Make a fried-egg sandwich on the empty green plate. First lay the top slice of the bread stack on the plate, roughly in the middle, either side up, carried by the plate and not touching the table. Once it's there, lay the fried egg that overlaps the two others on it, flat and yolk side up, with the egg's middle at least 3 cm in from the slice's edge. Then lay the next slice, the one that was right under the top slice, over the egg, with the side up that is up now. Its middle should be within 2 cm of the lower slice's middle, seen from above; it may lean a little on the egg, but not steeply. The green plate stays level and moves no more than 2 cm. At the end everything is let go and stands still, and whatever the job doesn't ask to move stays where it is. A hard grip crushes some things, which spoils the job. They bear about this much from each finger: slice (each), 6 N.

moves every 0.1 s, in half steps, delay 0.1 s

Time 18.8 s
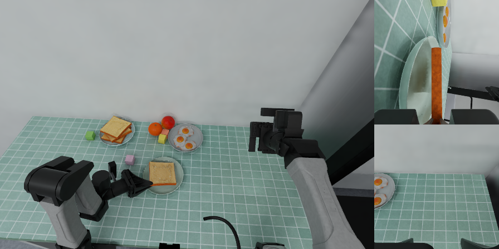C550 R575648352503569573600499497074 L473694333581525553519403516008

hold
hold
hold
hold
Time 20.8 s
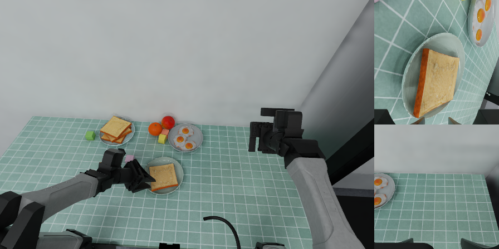C550 R575648352503569573600499497074 L472689332561570538558428539036

L456462464490496508500
L472486465486500507500
L486506467484502507500
L488512469484500505500
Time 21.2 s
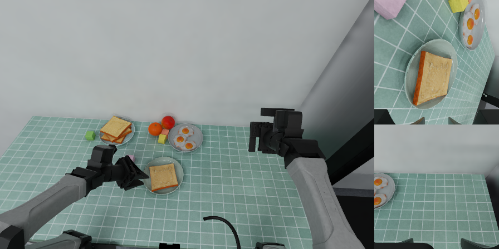C550 R575648352503569573600499497074 L467683331559570539559429539036

L491508476488498505500
L491504480490498504500
L493502484492498502500
L494498490
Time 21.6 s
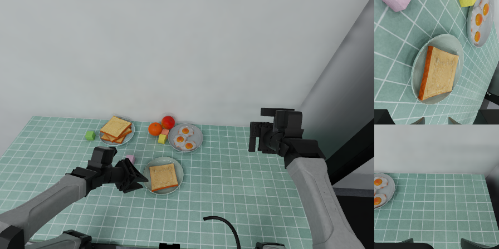C550 R575648352503569573600499497074 L467685328558573536560432542036

L496496498
L498496502
L498498504
L500498504
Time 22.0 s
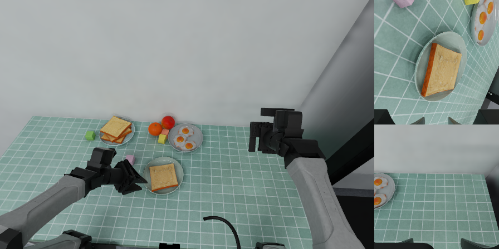C550 R575648352503569573600499497074 L466684327558574535560432543036

L500498504
L500498504
L500498504
L500498504
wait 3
R486508509 L489500519502490500500
R473514515498496500500 L480500535504480500500
R449526529496494498500 L469500554506468500500
R438536541494494498500 L467500566506460500500
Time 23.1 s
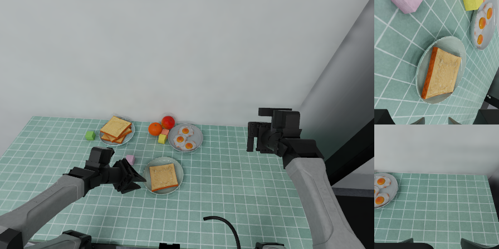C550 R569649353499569572600499503074 L463684331554574541556432548036

R444540545494498496500 L471500566508462500500
R448538549494500496500 L471502566508462500500
R449530553498502496500 L469504566506462500500
R443526557500502498500 L467506566506462498500
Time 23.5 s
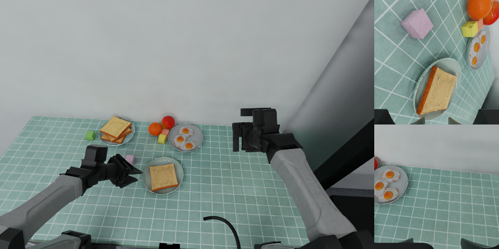C550 R560656357496573568600498507074 L459683338547572551548431554036

R435526559502500498500 L465510566504460498500
R435526559500500498500 L465510568504460498500
R435526561500500498500 L467510566504460500500
R435526561500500498500 L465508568504460500500
